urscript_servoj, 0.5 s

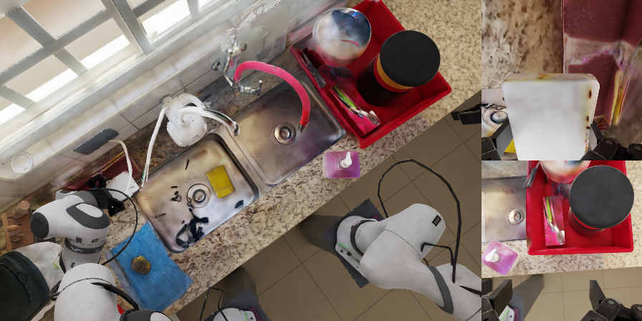R joints 9 -67 -41 -130 -34 88 -17, 201 -591 462, 26 -2 -97, -9 -100 0, 88. L joints 22 28 -13 -114 -26 143 -59, 629 328 90, 15 -34 -93, 99 2 16, 86. Camera 318 16 1214, 13 -9 -99, -58 -82 0
servoj([0.1537, -1.1624, -0.7070, -2.2692, -0.5860, 1.5358, -0.3052]) # right
rq_move(1) # right
servoj([0.3863, 0.4834, -0.2267, -1.9949, -0.4573, 2.5033, -1.0212]) # left
rq_move(8) # left

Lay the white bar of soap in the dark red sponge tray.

servoj([0.2894, 0.6795, -0.1797, -1.7443, -0.3804, 2.4847, -1.1376]) # left
rq_move(52) # left
